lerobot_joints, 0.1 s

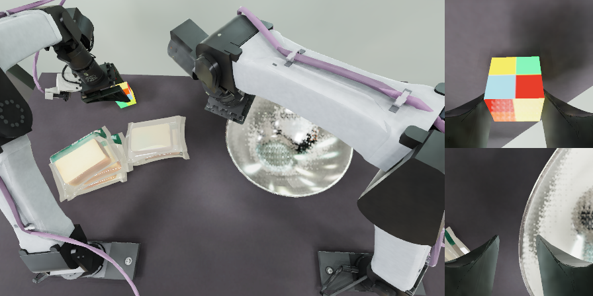R joints 49 124 113 -68 26 70, 334 3 117, 44 -15 -88, -40 -92 -4, 41. L joints 8 131 106 -64 1 -105, 451 331 31, 1 -2 -100, 92 38 0, 49. Camera 55 0 561, 39 4 -92, 4 -100 -2
{"right_j1.pos": 48.7, "right_j2.pos": 123.8, "right_j3.pos": 113.0, "right_j4.pos": -67.7, "right_j5.pos": 25.8, "right_j6.pos": 69.8, "right_grip.pos": 48, "left_j1.pos": 7.6, "left_j2.pos": 131.2, "left_j3.pos": 105.7, "left_j4.pos": -64.5, "left_j5.pos": 1.1, "left_j6.pos": -105.1, "left_grip.pos": 56}

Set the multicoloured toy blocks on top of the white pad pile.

{"right_j1.pos": 48.7, "right_j2.pos": 123.4, "right_j3.pos": 112.4, "right_j4.pos": -68.6, "right_j5.pos": 27.6, "right_j6.pos": 67.8, "right_grip.pos": 48, "left_j1.pos": 7.6, "left_j2.pos": 131.2, "left_j3.pos": 105.7, "left_j4.pos": -64.5, "left_j5.pos": 1.1, "left_j6.pos": -105.1, "left_grip.pos": 6}
